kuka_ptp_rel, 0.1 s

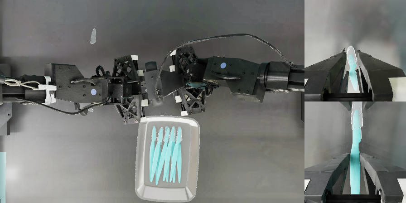R joints -9 13 26 13 33 -30, 40 -47 48, -7 34 -94, 98 19 0, 9. L joints 2 14 26 6 26 169, 29 21 47, 6 -40 -91, 99 15 0, 12. Camera -12 -9 870, 1 2 -100, 1 -100 -2

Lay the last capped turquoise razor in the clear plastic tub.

R: PTP_REL {A1 0.09, A2 0.16, A3 -0.32, A4 -0.07, A5 0.12, A6 0.14}
R: GRIP(0.0)
L: GRIP(0.0)
